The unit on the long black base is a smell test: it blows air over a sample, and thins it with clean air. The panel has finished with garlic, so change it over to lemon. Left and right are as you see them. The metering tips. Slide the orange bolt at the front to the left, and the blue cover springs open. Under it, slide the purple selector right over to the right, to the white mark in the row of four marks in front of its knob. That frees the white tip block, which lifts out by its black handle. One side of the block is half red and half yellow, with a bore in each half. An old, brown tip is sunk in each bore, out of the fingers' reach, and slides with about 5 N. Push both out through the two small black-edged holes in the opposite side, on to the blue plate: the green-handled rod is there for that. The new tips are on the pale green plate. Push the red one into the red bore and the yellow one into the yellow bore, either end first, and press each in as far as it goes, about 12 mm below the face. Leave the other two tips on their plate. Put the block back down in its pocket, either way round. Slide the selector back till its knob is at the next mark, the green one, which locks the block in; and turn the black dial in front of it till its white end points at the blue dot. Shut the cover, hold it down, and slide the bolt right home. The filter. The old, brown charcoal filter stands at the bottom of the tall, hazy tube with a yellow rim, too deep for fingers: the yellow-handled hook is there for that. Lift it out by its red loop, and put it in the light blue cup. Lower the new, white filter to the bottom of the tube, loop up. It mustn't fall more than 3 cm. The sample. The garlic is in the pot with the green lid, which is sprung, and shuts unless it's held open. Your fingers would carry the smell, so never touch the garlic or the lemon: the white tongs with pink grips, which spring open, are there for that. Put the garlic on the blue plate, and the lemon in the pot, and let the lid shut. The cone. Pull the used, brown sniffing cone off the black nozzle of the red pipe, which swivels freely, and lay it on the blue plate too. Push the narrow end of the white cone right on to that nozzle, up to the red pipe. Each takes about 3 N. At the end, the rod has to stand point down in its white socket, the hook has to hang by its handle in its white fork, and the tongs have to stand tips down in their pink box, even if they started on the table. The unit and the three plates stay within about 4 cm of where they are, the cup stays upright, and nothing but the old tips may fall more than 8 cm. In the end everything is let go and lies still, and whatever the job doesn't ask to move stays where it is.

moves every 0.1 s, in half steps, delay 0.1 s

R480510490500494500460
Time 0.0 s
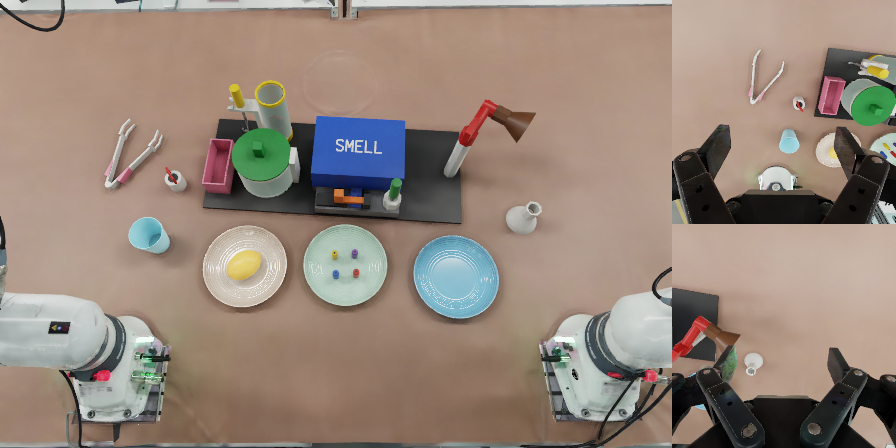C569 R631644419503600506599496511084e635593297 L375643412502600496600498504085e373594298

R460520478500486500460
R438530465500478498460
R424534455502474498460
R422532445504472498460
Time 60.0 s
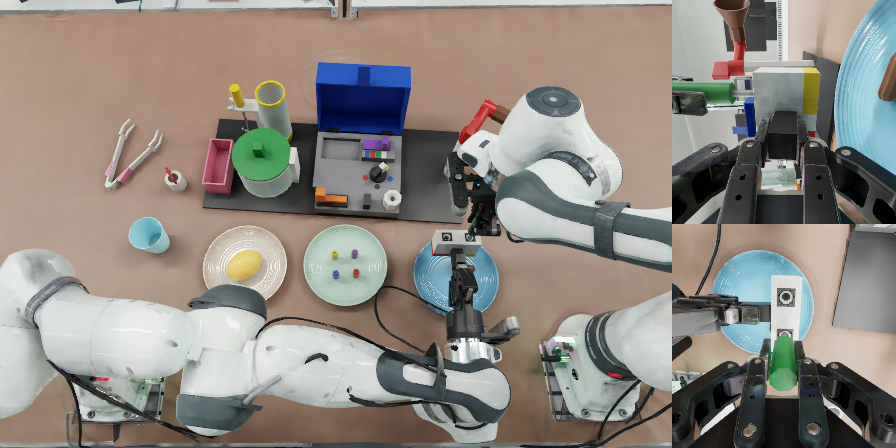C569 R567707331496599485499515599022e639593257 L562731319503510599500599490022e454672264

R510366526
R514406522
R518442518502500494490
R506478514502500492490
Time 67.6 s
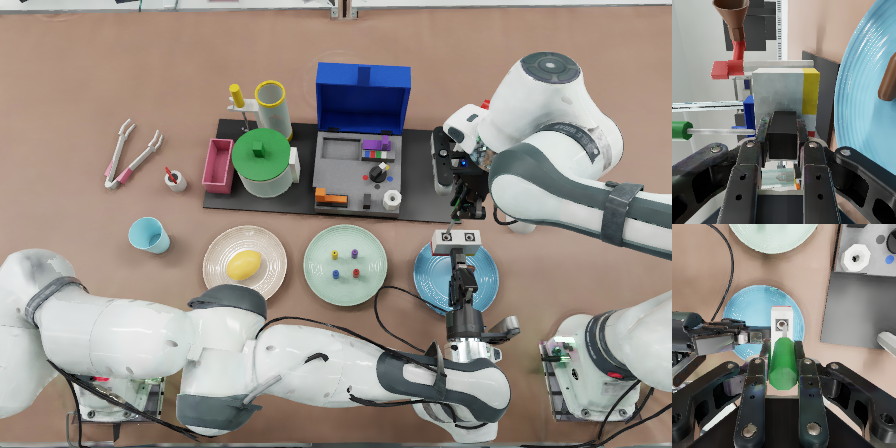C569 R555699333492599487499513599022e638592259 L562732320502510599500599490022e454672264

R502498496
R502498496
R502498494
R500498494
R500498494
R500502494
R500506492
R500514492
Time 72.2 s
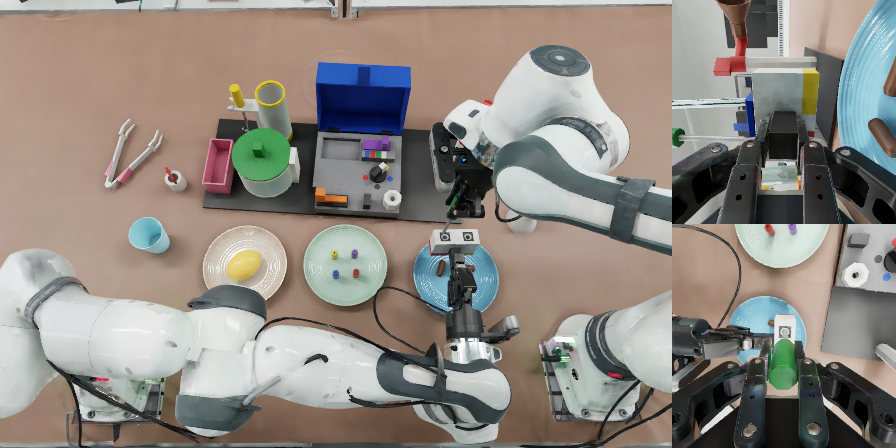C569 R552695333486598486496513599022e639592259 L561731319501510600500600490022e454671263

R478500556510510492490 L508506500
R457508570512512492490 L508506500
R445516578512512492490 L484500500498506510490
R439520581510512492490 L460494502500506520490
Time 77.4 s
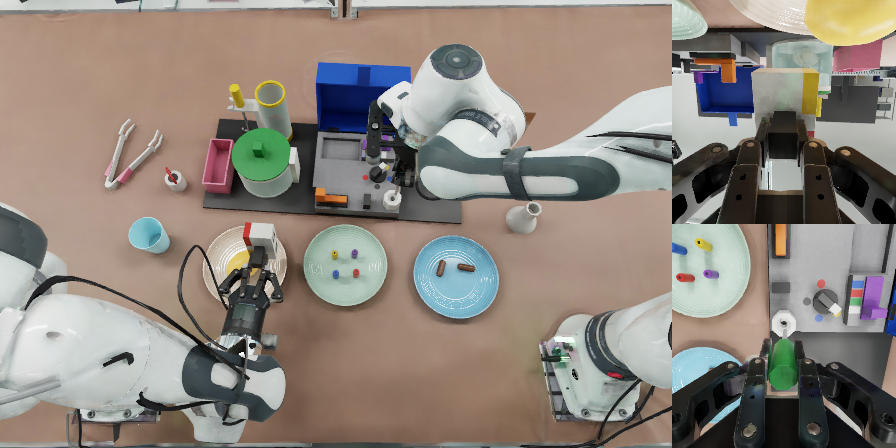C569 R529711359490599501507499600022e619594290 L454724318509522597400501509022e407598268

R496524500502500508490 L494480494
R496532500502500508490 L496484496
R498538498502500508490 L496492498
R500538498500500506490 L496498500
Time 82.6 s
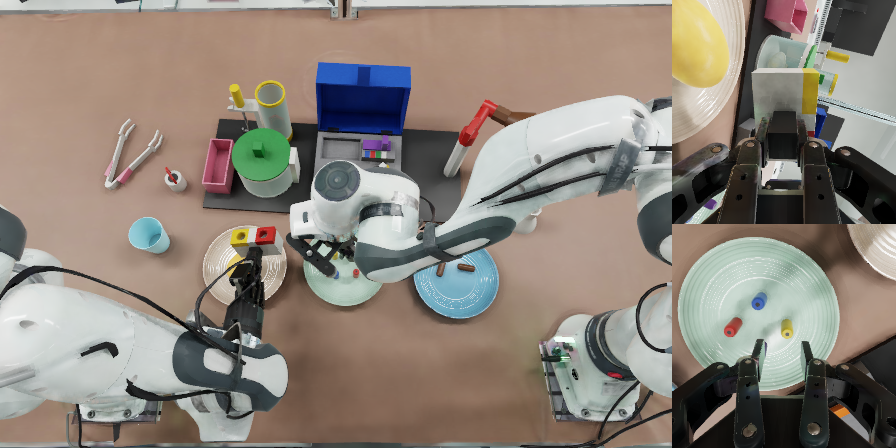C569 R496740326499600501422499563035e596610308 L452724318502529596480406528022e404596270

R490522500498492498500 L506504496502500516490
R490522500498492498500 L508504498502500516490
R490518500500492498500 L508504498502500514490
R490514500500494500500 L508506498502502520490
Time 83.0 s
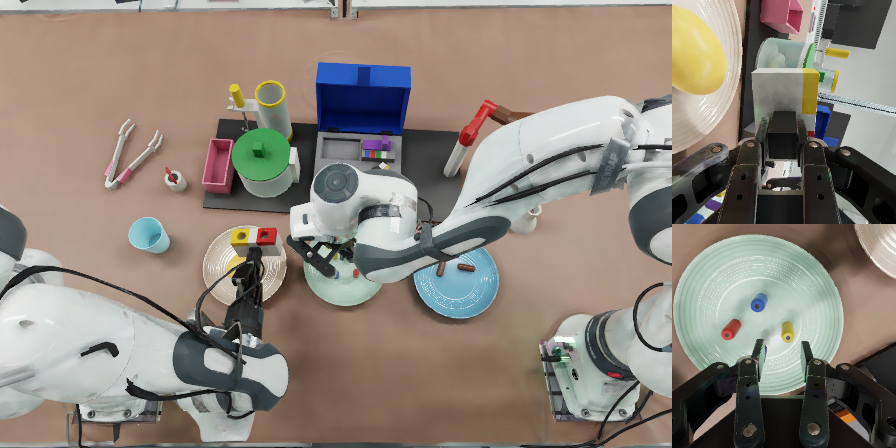C569 R496743326500600500422500562035e594611309 L452724318502529596488405529022e404596270

R488508498500494500500 L508506498504504528490
R490504498 L506506498504502524490
R492504500 L506504498504500516490
R492504500 L506502498504498508490
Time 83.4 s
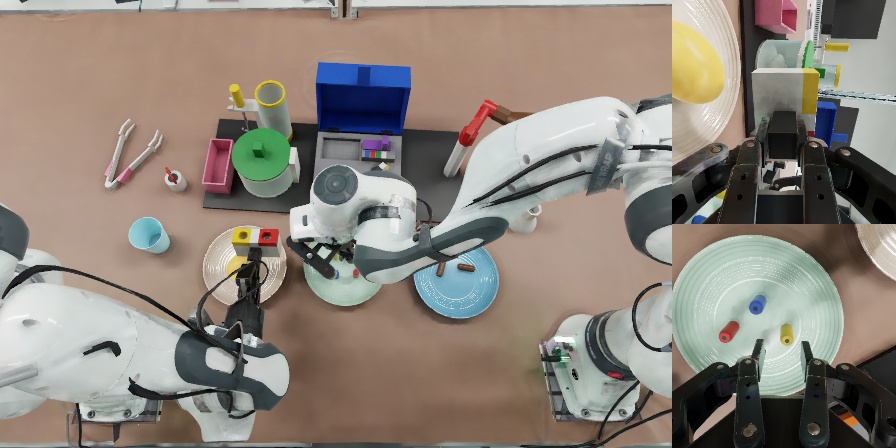C569 R496743326499600500422499562035e594611309 L452725318501529596499404529022e404596270

R492504500 L508500498504498504490
R492504500 L508500498
R492504500 L508498500
R494504500 L506498500
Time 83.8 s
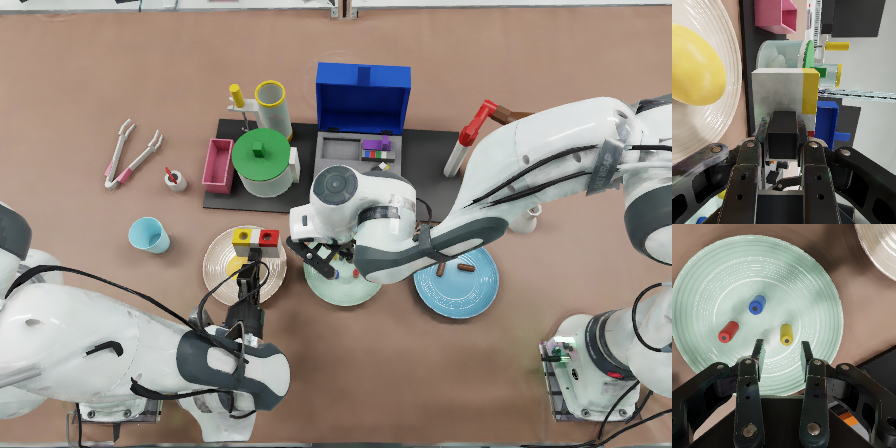C569 R495743326499600501421499562035e594611309 L452725317501529596500404529022e405597270

R496502500 L506498500
L506498500
L506498500
L506498500
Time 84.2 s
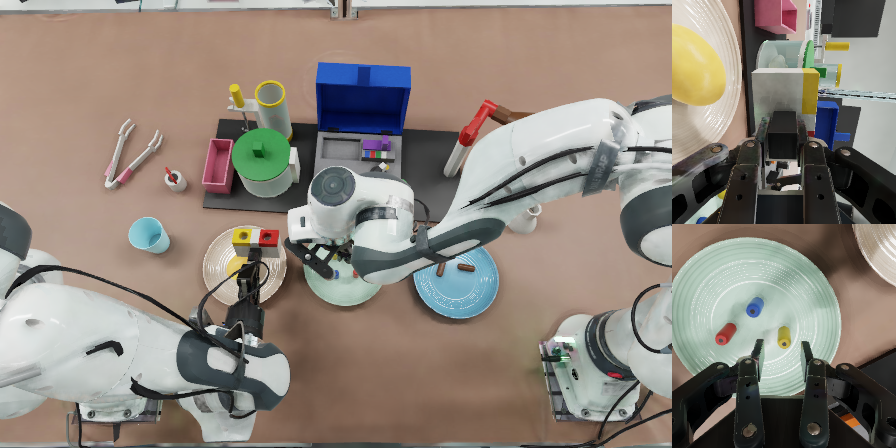C569 R495744326499600501421499561035e593612309 L452725318501529596500404529022e405597270

L506500498
L506502498
L504504498
hold
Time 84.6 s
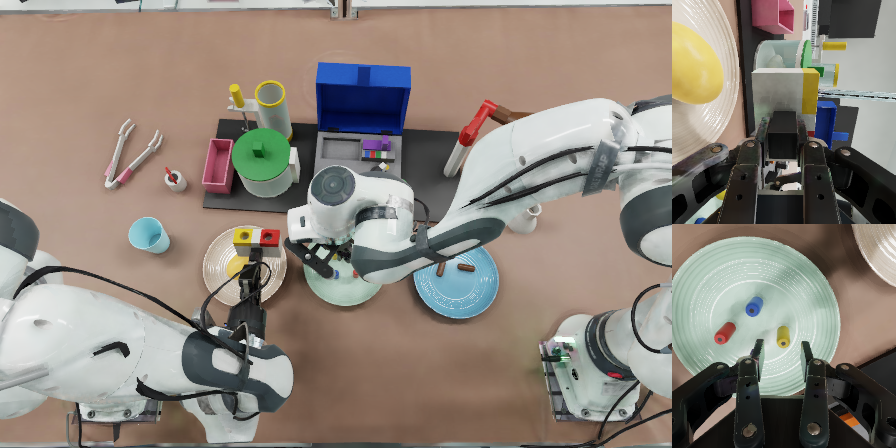C569 R495744327499600501420499560035e593612309 L453725317500528596500404528022e406597270

hold
hold
hold
hold
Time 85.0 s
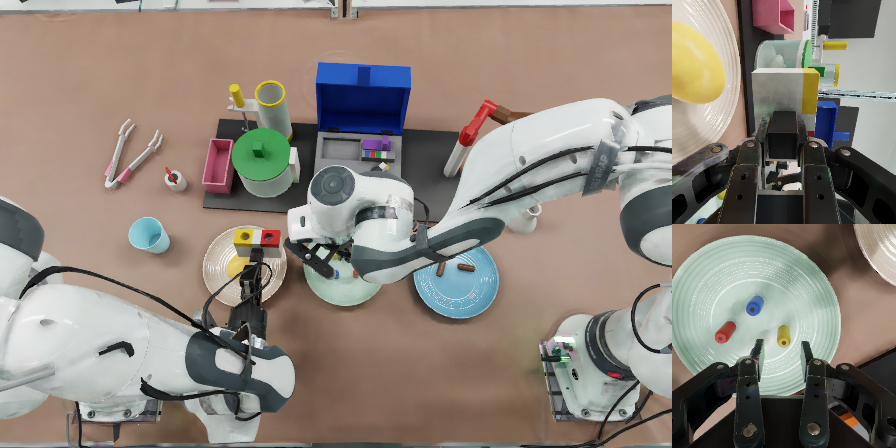C569 R495744327500600501420499560035e593612309 L453725317500528596500404528022e407598270

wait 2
R498510498
R498522498
R498522498
R498526498
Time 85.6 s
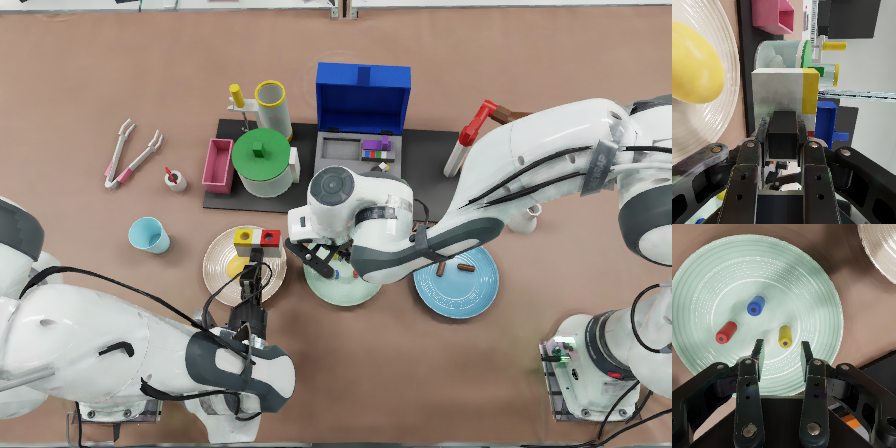C569 R496745326501600500420501560035e593613309 L453725317500528596500404528022e407598270

R494524500
R494522502
R492518504
R492518506
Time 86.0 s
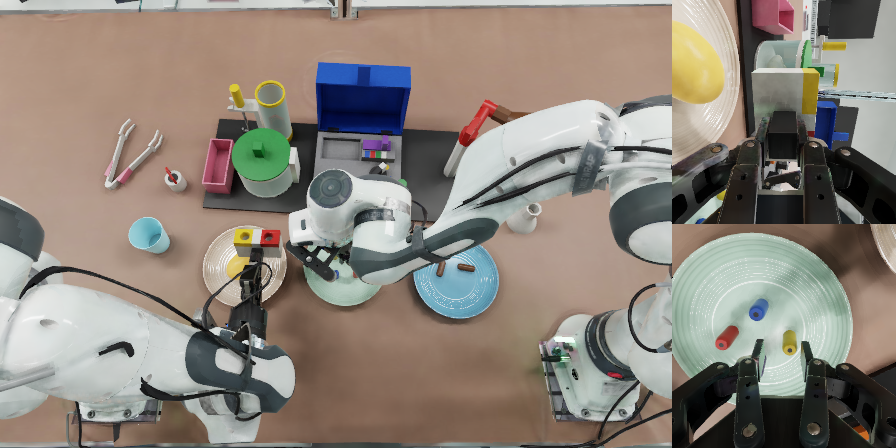C569 R496748326502600499420502560035e591614310 L453725317500528596500404528022e407598270

R490518506
R490520506
R490518506
R492514506
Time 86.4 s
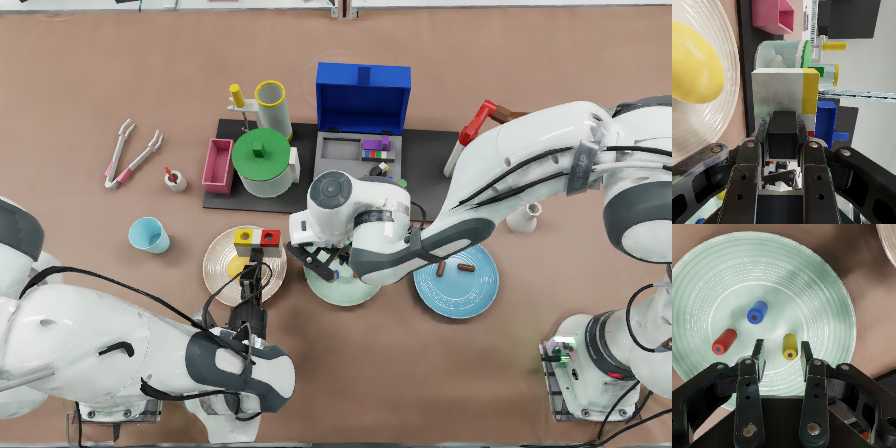C569 R496751326502600498420503560035e590615311 L453725317500528596500404528022e407598270

R492508506
R492504506
R492502506
R492502506
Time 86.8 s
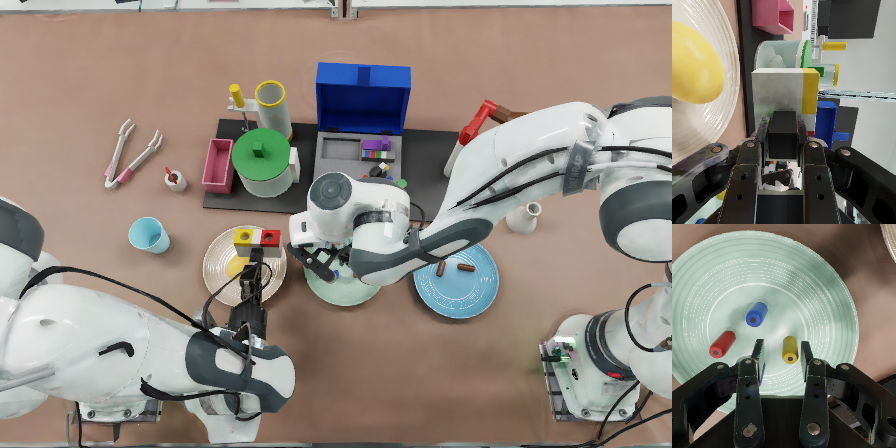C569 R496751326501600499420502560035e590616311 L453725317500528596500404528022e407598270

R494502504
R498504502
hold
hold
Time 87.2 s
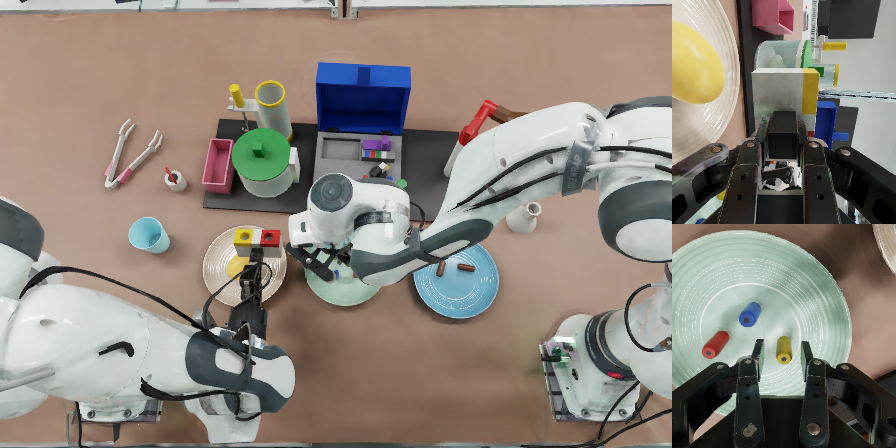C569 R495752326500600500419500559035e590616311 L453725317500528596500404528022e407598270

hold
hold
hold
hold
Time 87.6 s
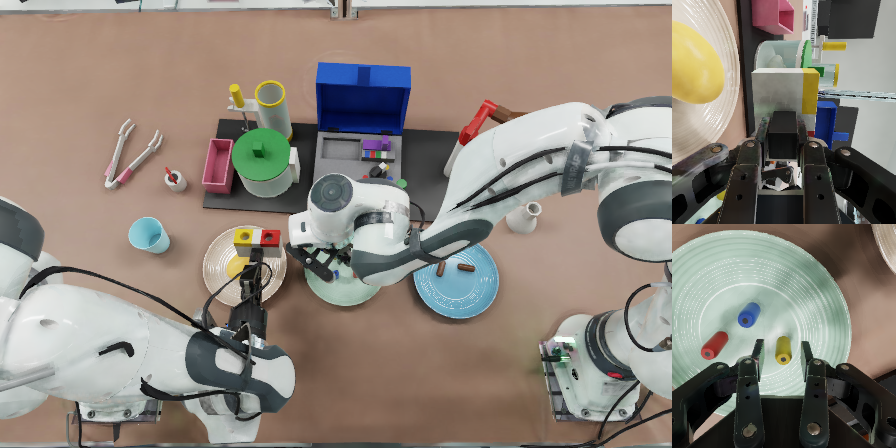C569 R495752327500600500420500560035e590616311 L453725317500528596500404528022e407598270

hold
R502500498500500500464
R504500498500500500464
R504500498500500500465
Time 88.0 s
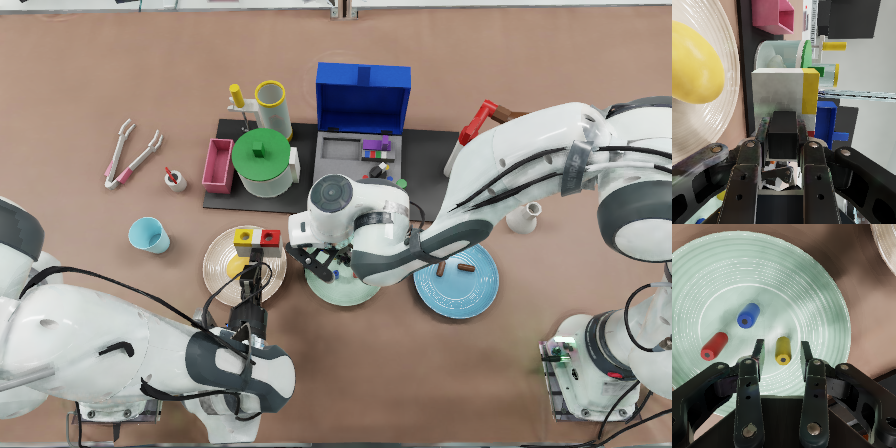C569 R495752326500600500420500560017e590616311 L453725317500528596500404528022e407598270

R504500500500500500481
R504500500500500500484
R504500500500500500484
R504500498500500500484
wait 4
R502470498
R502440498
R502438498
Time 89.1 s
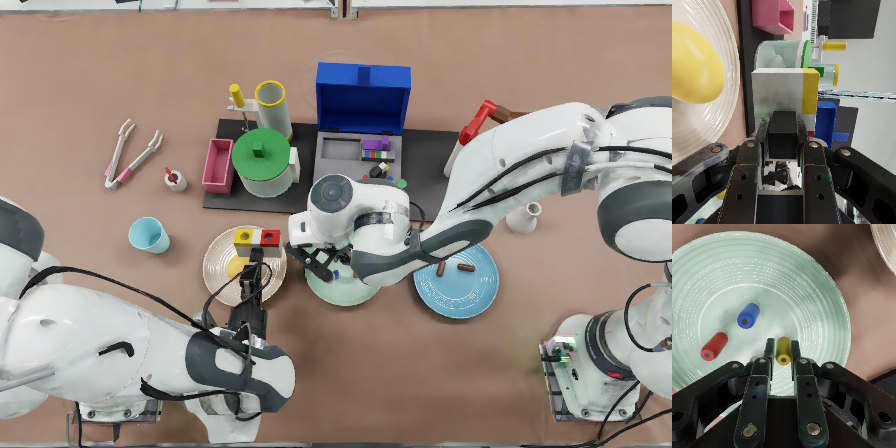C569 R494750326499600501420499560015e590615311 L453725317500528596500404528022e407598270

R500414500496500498490
R504398498492500496490
R504400498490500496490
R498392498486496498490
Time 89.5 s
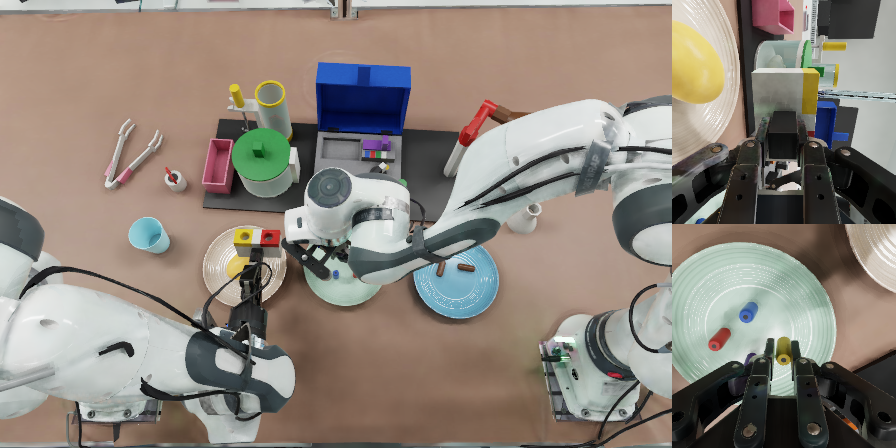C569 R493742327499600500421499562015e593612309 L453725317500528596500404528022e407598270

R492390496484494498490
R488394496482494498490
R480390496478494498490
R474390494476492498490
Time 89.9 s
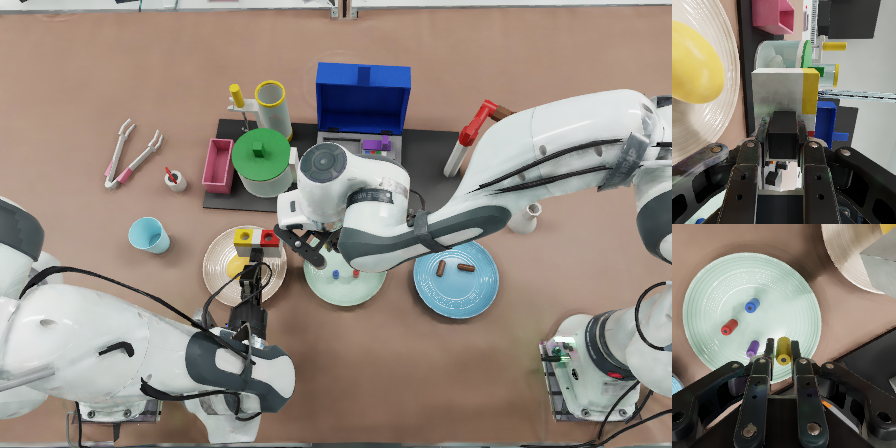C569 R490729327499600495421502562015e596609308 L453725317500528596500404528022e407598270

R470390492474492500490
R456396494474492500490
R444404496476492502490
R444424494476492502490
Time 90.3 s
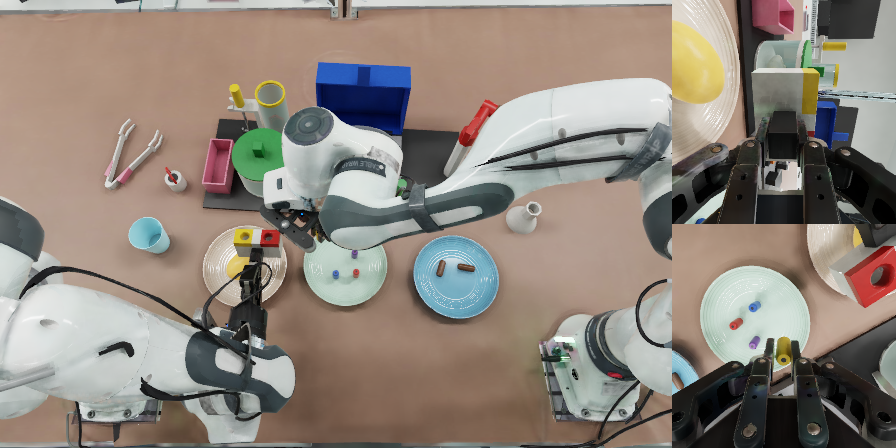C569 R486715328500599489421507561015e596610309 L453725317500528596500404528022e407598270

R428448493478492502490 L516504502
R416468495480492502490 L530508502
R402482497482492502490 L546512504
R398490505484492500490 L556516506502500500490
